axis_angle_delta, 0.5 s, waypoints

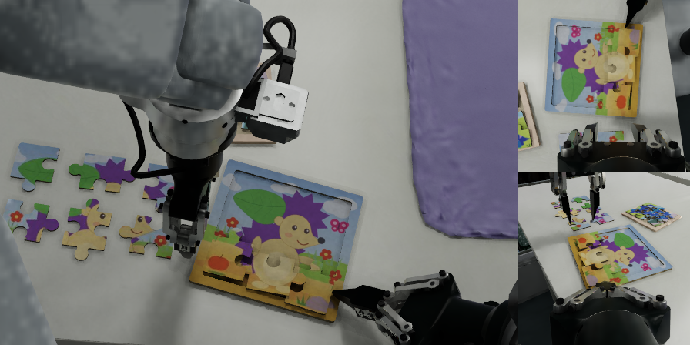R 376 -2 13, 50 65 -57, 80 -60 0, 0. L 435 143 38, -3 -3 -100, -97 24 2, 48. Camera 6 195 851, 52 -13 -85, -7 -99 11

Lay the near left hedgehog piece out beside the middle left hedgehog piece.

right position: -0.1 -0.1 -0.2; rotation: -0.66 0.75 0.00 0.5
left position: -1.3 -4.2 -0.3; rotation: 0.52 0.19 -0.83 4.1; gripper: 4.6
